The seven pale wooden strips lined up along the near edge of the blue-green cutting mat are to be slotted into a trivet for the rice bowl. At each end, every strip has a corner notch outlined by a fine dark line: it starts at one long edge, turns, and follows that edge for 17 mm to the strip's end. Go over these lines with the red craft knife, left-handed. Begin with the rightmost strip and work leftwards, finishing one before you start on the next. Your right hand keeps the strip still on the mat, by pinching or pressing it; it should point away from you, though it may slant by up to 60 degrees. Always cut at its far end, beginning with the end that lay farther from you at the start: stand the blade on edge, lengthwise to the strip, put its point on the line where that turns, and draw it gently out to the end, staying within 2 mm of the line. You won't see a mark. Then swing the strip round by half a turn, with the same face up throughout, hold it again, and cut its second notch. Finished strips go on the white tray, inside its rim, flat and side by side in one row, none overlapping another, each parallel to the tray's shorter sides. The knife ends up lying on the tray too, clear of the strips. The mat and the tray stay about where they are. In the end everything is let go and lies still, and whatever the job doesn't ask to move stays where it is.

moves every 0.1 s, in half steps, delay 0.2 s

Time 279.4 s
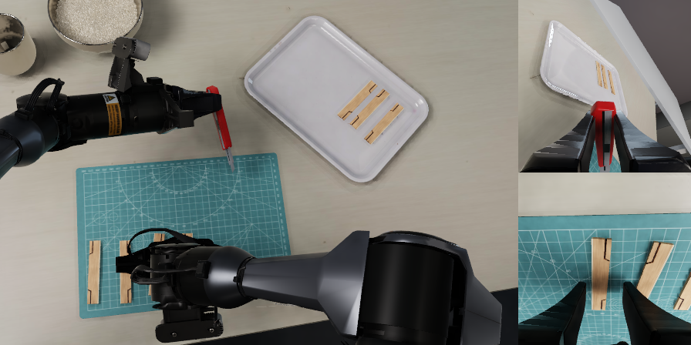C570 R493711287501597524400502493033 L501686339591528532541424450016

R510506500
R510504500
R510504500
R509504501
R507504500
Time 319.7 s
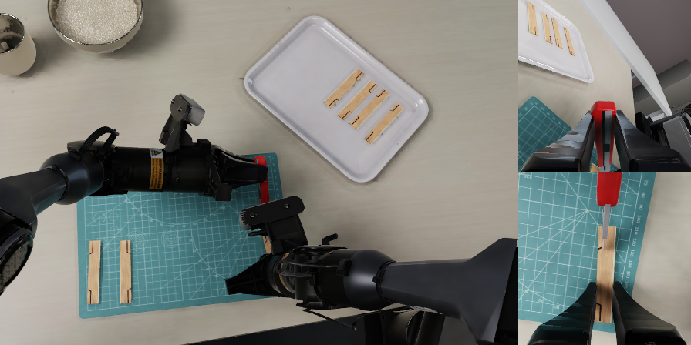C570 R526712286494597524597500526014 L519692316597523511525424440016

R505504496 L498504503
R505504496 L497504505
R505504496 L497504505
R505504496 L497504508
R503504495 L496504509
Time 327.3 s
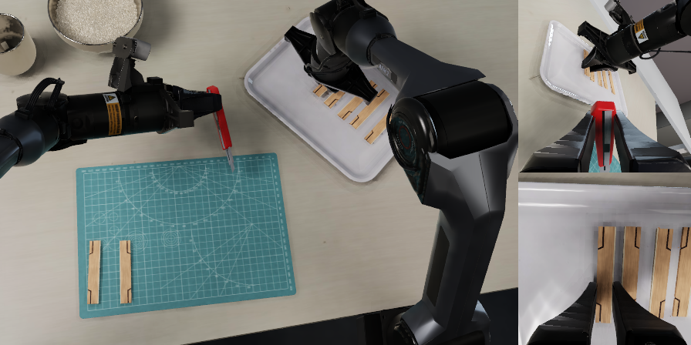C570 R547709362518597516575498434014 L501686339591528531541424450016

R501518496
R502518494
R503514492496500499514
R503512492496500499507
R503498492496498499505
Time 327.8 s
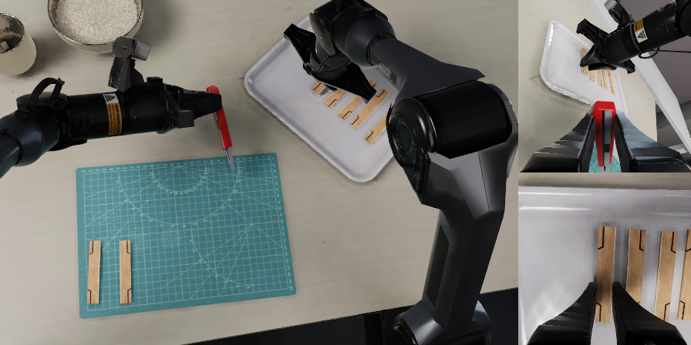C570 R547709363517597518575499434019 L501686339591528531541424450016

R503484492
R502472487496496499500
R501460484496492499500
R500468471493480503500
R499480458491470503500
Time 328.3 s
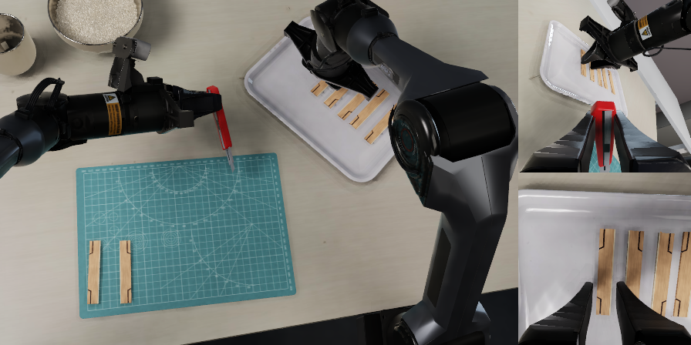C570 R546704362517597520577500436021 L501686339591528531541424450016

R500496432488450504500
R500504415486434503500
R495506397485412504513
R488504386485396504513
R477504371483378503507
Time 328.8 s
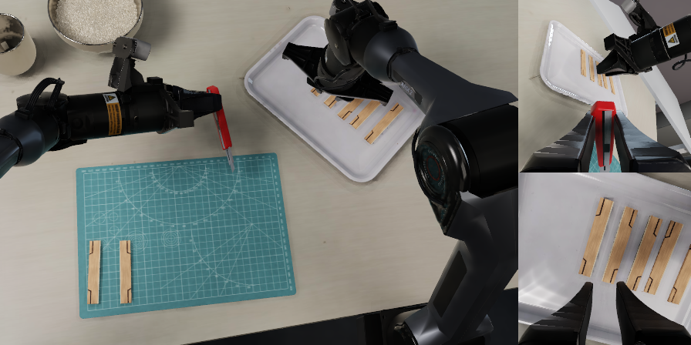C570 R546701350509598517595497467027 L501686339591528531541424450016

R466504361482366502500
R451506355481356496500
R438506354480352494500
R426508356482352488500
R418508357481352485500
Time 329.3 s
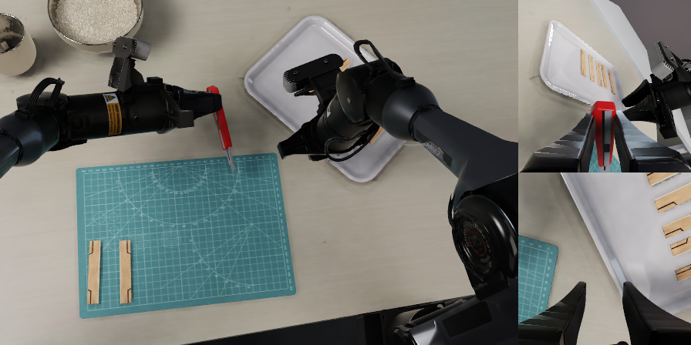C570 R539700324496600508582498557033 L501686339591528531541424450016

R407508367485354480500
R400506376489354478500
R389506393494354477500
R382508410500354476500
R376510426504356476500
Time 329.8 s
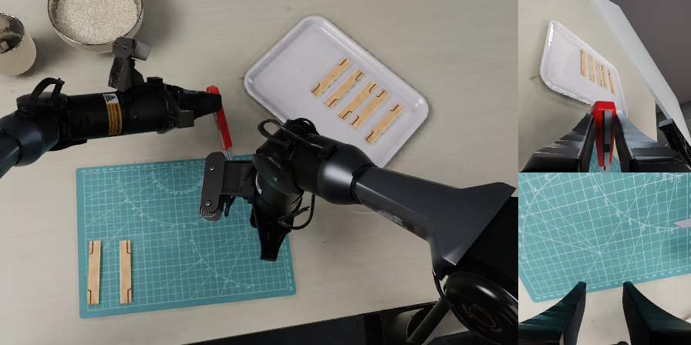C570 R517700298503600501492499600033 L501686339591528531541424450016

R374512436509356477500
R381512451512364479500
R388514462513372480500
R406514475513388485500
R418516483512402486500
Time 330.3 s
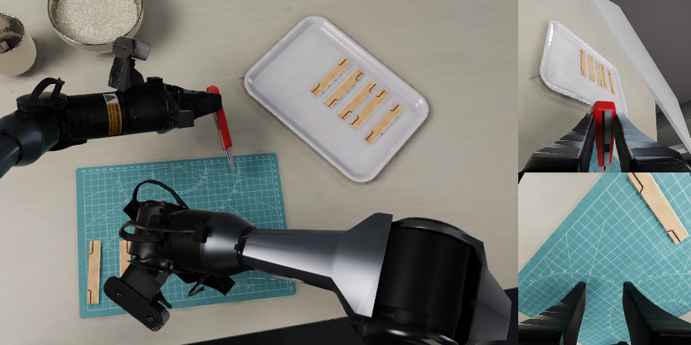C570 R489701286506599515412498548033 L501686339591528531541424450016

R439516490510424490500
R451516493508440491500
R469516496504460493500
R481516499502474494500
R491514499501486496500
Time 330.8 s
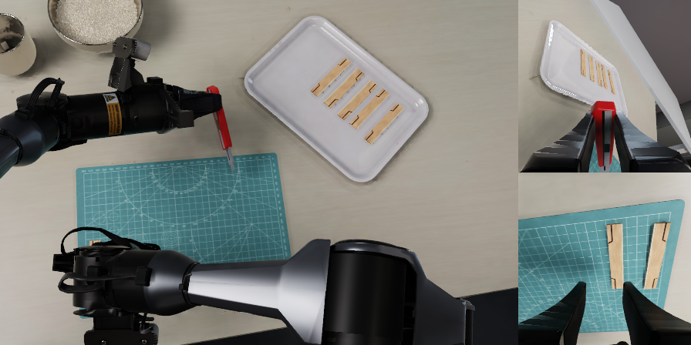C570 R475702283501597523400501497033 L501686339591528531541424450016

R497514501501492496500
R500512500
R500512500
R503512499
R503514499
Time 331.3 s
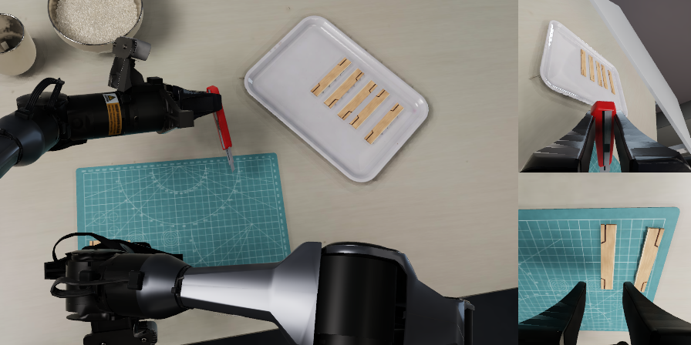C570 R474702283500597524400502492033 L501686339591528531541424450016

R503512499
R503508499
hold
hold
hold
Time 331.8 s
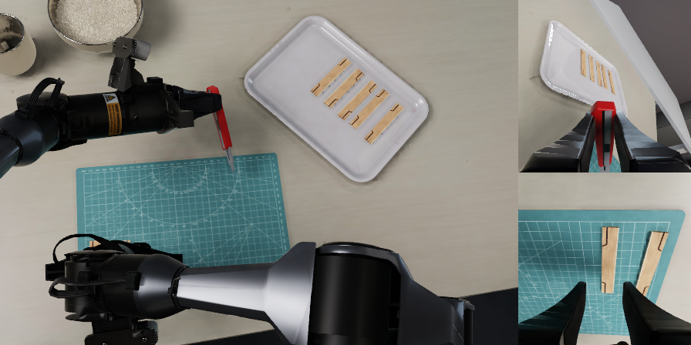C570 R474704283501597524400503491033 L501686339591528531541424450016

R500506500
R500512500
R499520502
R497526501
R499532502500498500500
R501534503
R503530502
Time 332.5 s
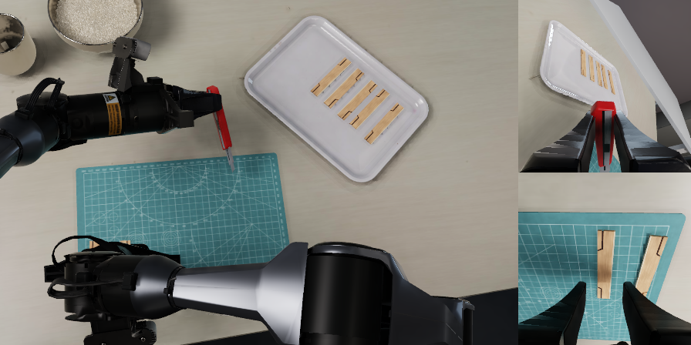C570 R473707283500597524401503490033 L501686339591528531541424450016

R503526502
R504518501
R504512501
R504506501
R506506502
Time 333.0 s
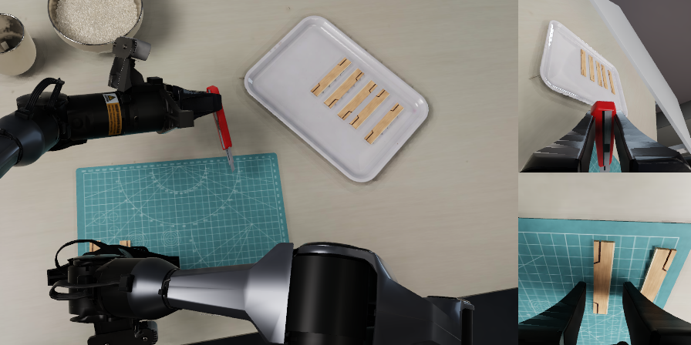C570 R472711284500597524401503488033 L501686339591528531541424450016

R507506500
R507506500
R507506500
R506506502
R504504501499502497466
R504500501499502497466
R507490500499502497481
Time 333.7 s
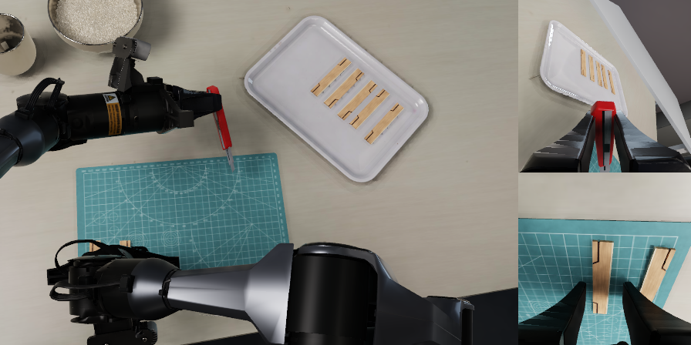C570 R472711284498597524401501488017 L501686339591528531541424450016

R509478501499502497487
R522474503499500497487
R537472506499498497487
R568472510500494500490
R594476515499492502490
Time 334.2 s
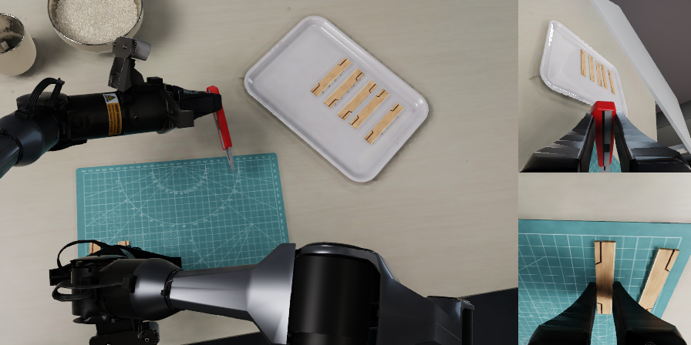C570 R477711284502597524401504489014 L501686339591528531541424450016

R615478520499488504490
R621480524501484506490 L501500498
R627480526502482508490 L510502490501502498490
R627482526502482508490 L518502481501506498490
R618484525502482508490 L533502462502512497490
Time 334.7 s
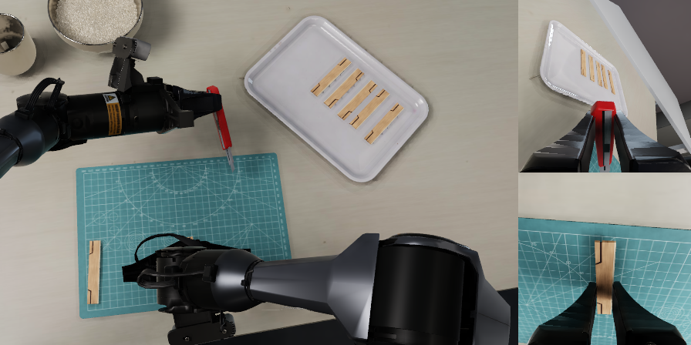C570 R502709286502597523402506483014 L501686339591529531541424449016

R608486523503484507490 L546498447502516497490
R574492519503486507490 L559500431502520494490
R546498514503490507490 L564500427503522492490
R515508510503492507490 L565506426503522492490
R499514509503494507490 L562512426503520492490
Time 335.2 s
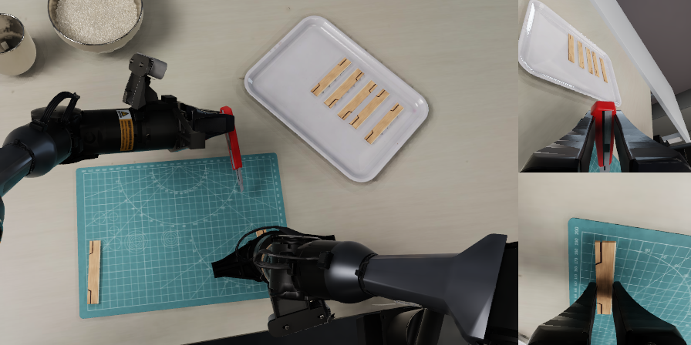C570 R525709289499598522403504475014 L509688330593528523536424446016

R493512507503496507490 L553516437502518494490
R494512505 L545516448502516494490
R495504504 L532514464501510496490
R497500505 L519510476499506497490
R498500503 L512506486
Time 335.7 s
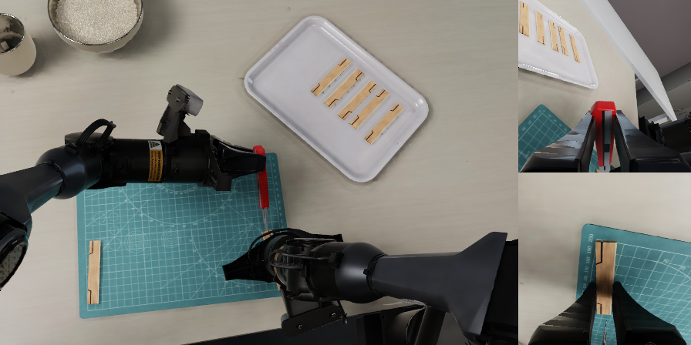C570 R526711290495597523404502472014 L519690318596524512527425440016

R498500503 L507504490
R498500503 L506504492
R498500503 L504504493
L504504493
L504504493
L504504493
L503502495
hold
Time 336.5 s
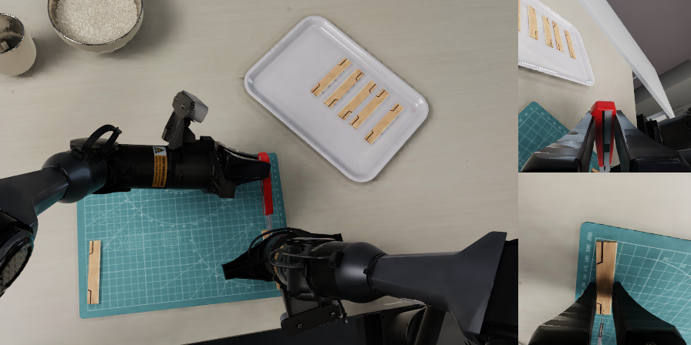C570 R526711290495597523404501472014 L520691317597524511526424440016

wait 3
L503504499
L503506499
L503510499
L503510499
L500508500
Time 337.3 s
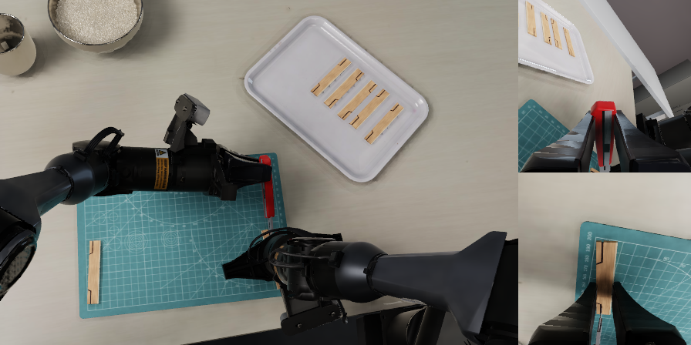C570 R526711290495597523404501472014 L520692316597523511525424440016

L500506500
L499506502
L495504504
L496504507
L496504507
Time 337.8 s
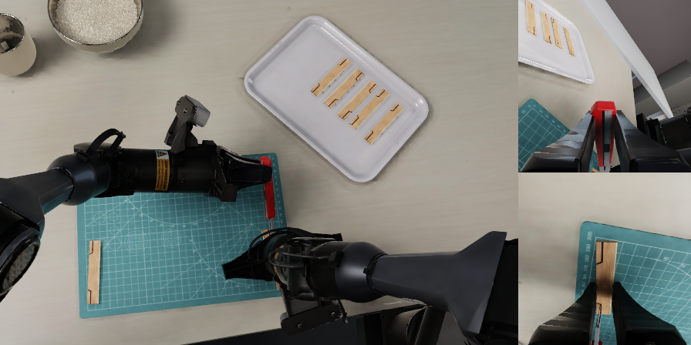C570 R526711290495597523404501472014 L520692316597522511524423440016

L496506509
L495504511
L495504514
L494504515
L493504514
L493504514
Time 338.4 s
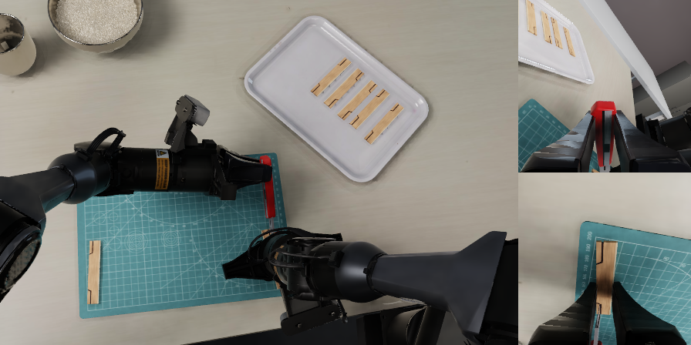C570 R526711290495597523404501472014 L520693317597522511524423441016

L493504514
L494502515
L493504517
L492504516
L492504516
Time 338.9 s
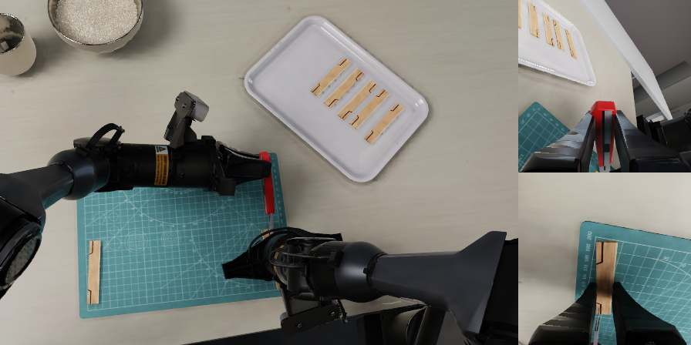C570 R526711290495597523404501472014 L520693318597522511524423441016

L493502514
L493502514
L493504514
L493498517
R500498500 L494492520
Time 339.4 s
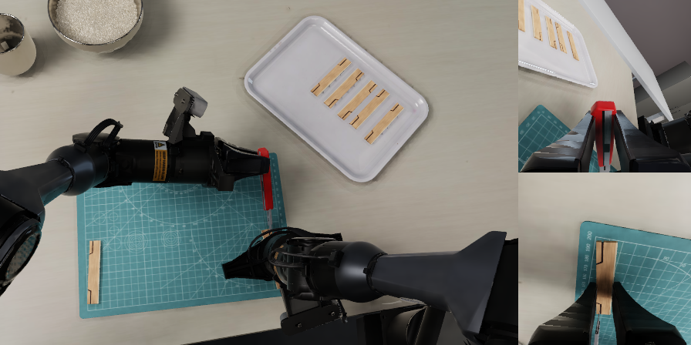C570 R526711290495597523404501472014 L519693320597522511524423441016

R500486500 L487490523502498504490
R500476500 L480490525502494504490
R498470499500506500490 L468484536501488506490
R498464499500510500490 L460476545501486506490
R498470499502526501490 L450470553500482507490
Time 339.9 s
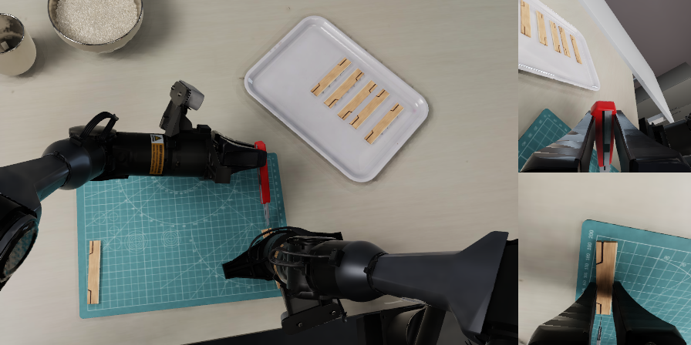C570 R526710290496597523404502472014 L517692323597522512525423442016

R498478496501540503490 L445468557500480507490
R498484496501568503490 L443472558502478508490
R496488495501588503490 L443476558503478507490
R499492494500614500490 L450480553503482507490
R501492491500630500490 L457482546503484507490
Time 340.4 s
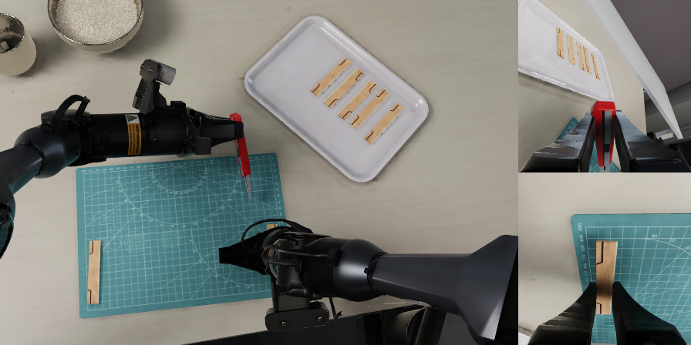C570 R525707291503597524400502504014 L507689333594526524535422447016

R502492489500644500490 L469482535504488505490
R503492485500652500490 L479482524504492505490
R505492486500656500490 L489482517505496503490
R503492488500656500490 L491482513505498503490
R502492487499656502490 L492484512505498503490
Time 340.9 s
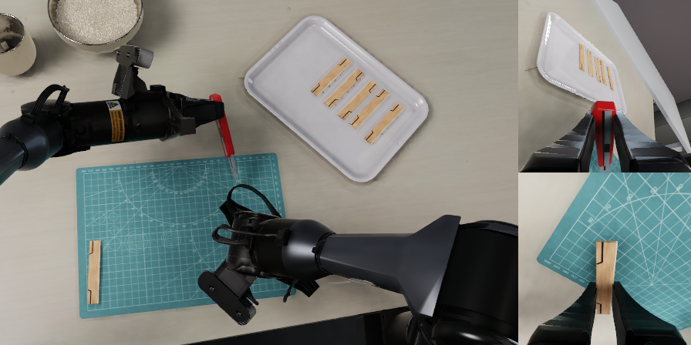C570 R525707291522597513446501584014 L502688338591528530540423451016

R500492486497656501490 L492484512
R498490484497654501490 L493484510
R497490486497652501490 L493484510
R495490487499638502490 L494488508
R495490487499626502490 L497492505
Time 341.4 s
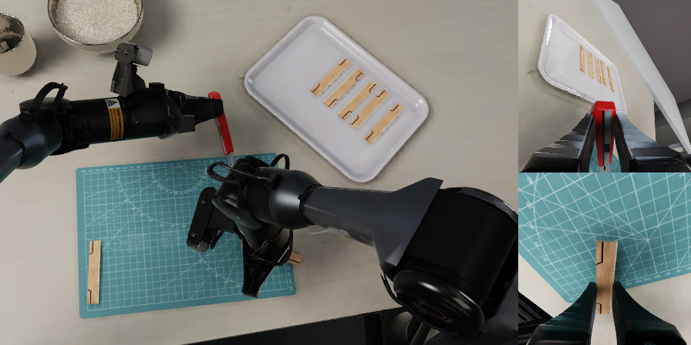C570 R526708290523597488549499587014 L502687338591528531540423450016

R495490487497600501490 L498498503
R495490489498582503490
R491494492501556506490
R492498494501538506490
R491506496501520506490
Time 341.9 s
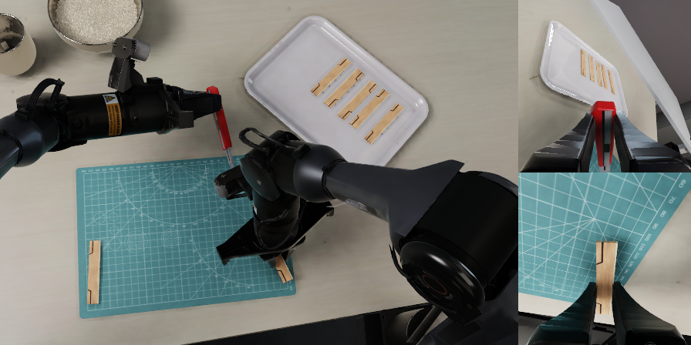C570 R526708289512596475593498537014 L501686339591528532541424449016

R491510496501512506490
R491512496502506504490
R493510496
R495504494
R495498494
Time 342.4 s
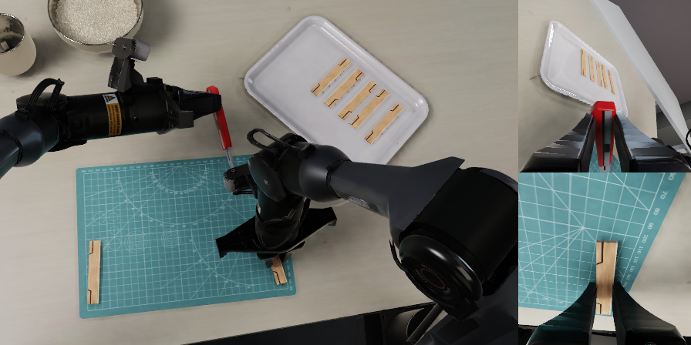C570 R526711289509597475596498529014 L501686339591528532541424449016

R496498492
R496498492
R497492491502502504521
R497488491508500506521
R498488489525500510516
R497488491540500515500 L501500498
R496488492555500518500 L506502495
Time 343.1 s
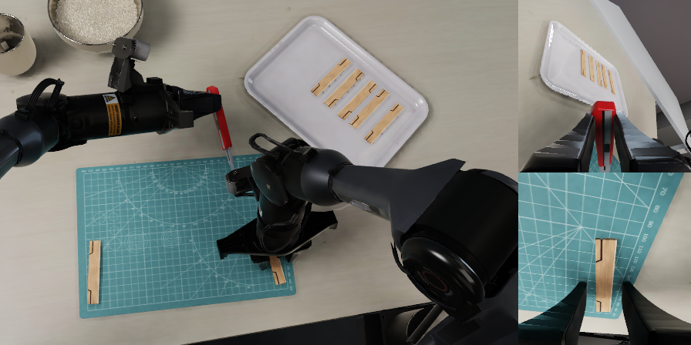C570 R526711287507598481596498527033 L501686339591528532541424449016

R495488497566498521500 L511502488501504498490
R493492500559498521500 L521504473501508498490
R492496502548498518500 L534504458501512496490
R489498505529498515500 L546506439501518496490
R489498505517500511500 L555502426500522493490
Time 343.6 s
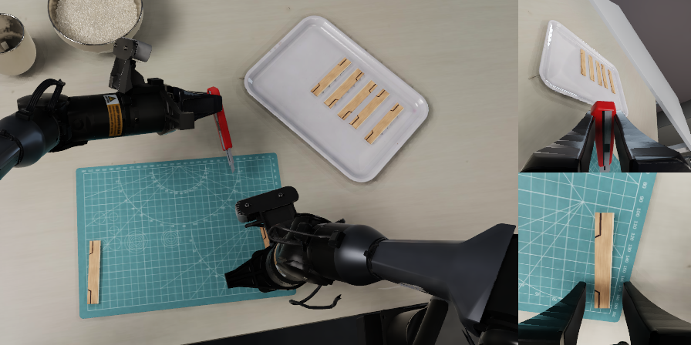C570 R527711285499599516596497527033 L502687338591529530541425448016

R491494503509498508500 L557506423503522492490
R494494501505498503500 L557512423501522491490
R497496501 L553516429503520492490
R498496499 L547518435500518493490
R498496499 L534520450499512494490
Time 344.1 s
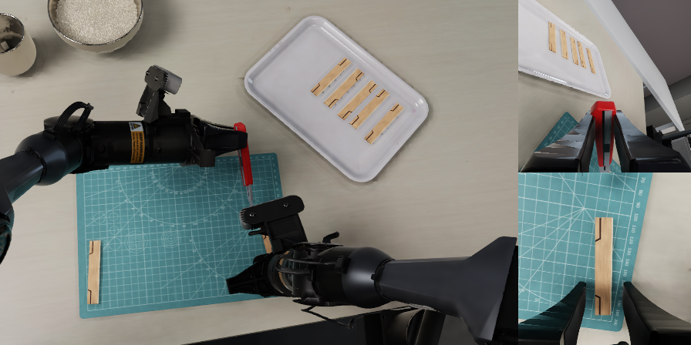C570 R527712285496597523597498526033 L514688323596525516529425441016

R501498498 L525518464498508496490
R501500498502496501467 L513514477497504498490
R501504498502496501467 L507512486
R504504498502496501481 L503510488
R506504499501498498487 L502510489
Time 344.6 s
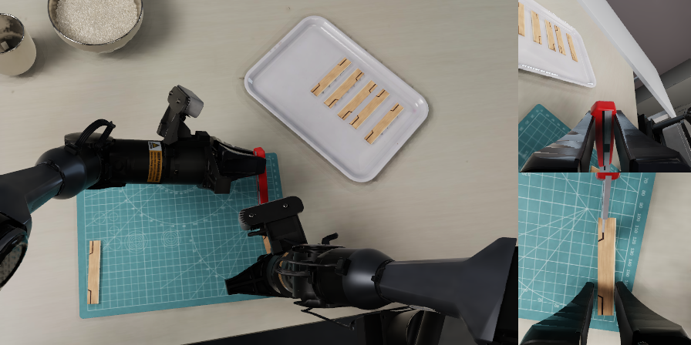C570 R526712285494597523597499526014 L518690318596524512526425439016

R506504499501496498487 L502510489
R507504497501496498487 L502510489
R507504497 L503508492
R506504499 L502506494
R506504499 L502502497
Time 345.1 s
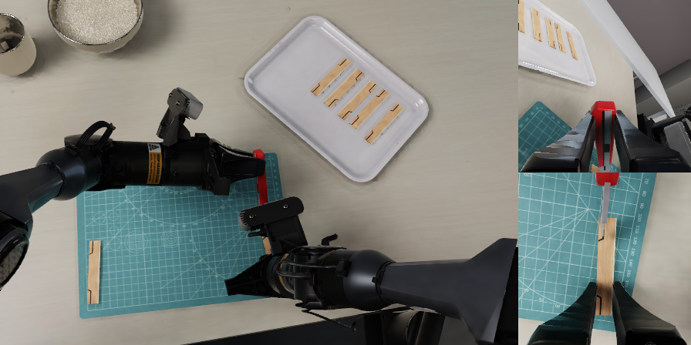C570 R526712285494597524597500526014 L518691318596524512526424440016

R507504497
R505504496
R505504496
R506504499
R506504499
R506504499
R507504497
R507504497
R505504496 L500502500
R507504497 L501504503
R506504499 L501508503
R506504499 L501512503
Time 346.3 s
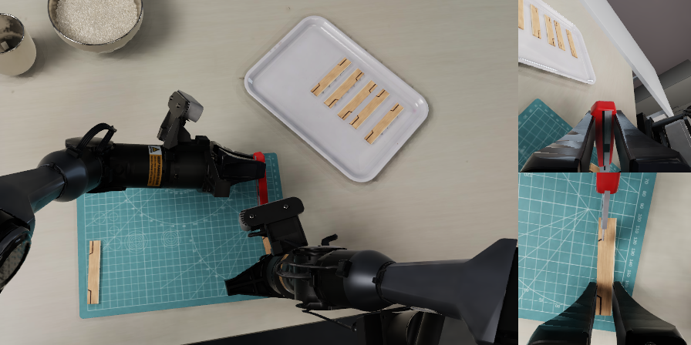C570 R526712285494597524597500526014 L518691317596524511526424440016

R507504497 L501508503
R507504497 L499504502
R504504498 L498504503
R506504499 L497504505
R507504497 L497504508
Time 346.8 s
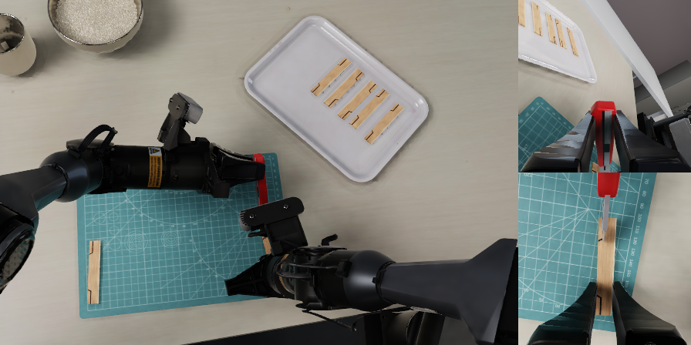C570 R526712285494597524597500526014 L518692317597523511525423441016

R507504497 L497504508
R505504496 L498504511
R507504497 L495504514
R506504499 L495504514
R506504499 L493504514
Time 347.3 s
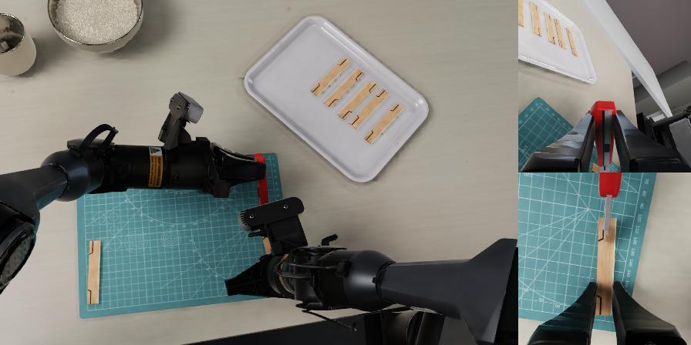C570 R526712285494597524597500526014 L518693318597522511524423441016

R507504497 L493504514
R507504497 L493504514
R507504497 L493504514
R507504497 L493502514
R507504497 L493504514
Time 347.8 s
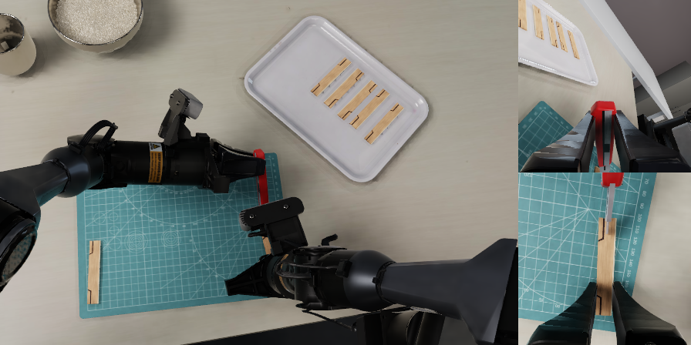C570 R526712285494597524597500526014 L518693319597522511524423441016

R507504497 L493504514
R507504497 L493504514
R506504499 L491502513
R507504497 L491504513
R505504496 L493504514
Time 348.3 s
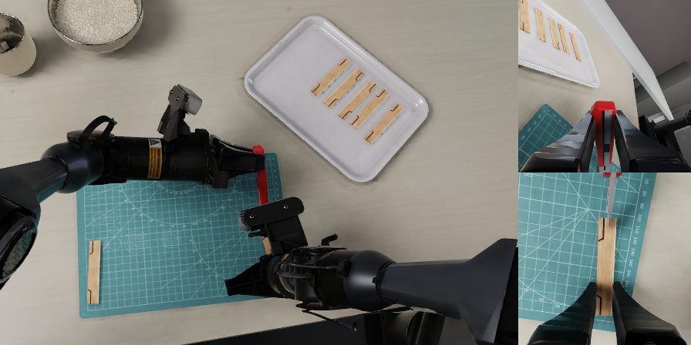C570 R526712285494597524597500526014 L518693321597522511524423441016

R505504496 L494504513
R507504497 L493504510
R506504499 L494504508
R506504499 L493504507
R506504499 L493504507
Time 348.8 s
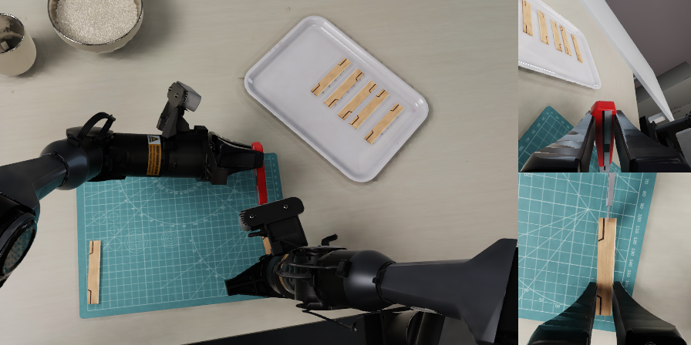C570 R526712285494597524597500526014 L517693322597522511524423441016

R506504499 L493504507
R507504497 L496502507
R505504496 L499500504
R507504497
R506504499
R506504499
